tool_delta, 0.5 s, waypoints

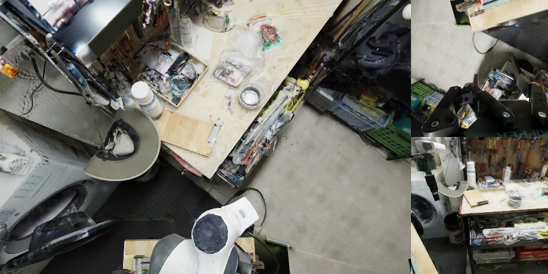R 92 804 -93, 24 97 -4, -94 25 22, 68. Camera 1013, 0 97 23, 100 0 0

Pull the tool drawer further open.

R385489616489494442468
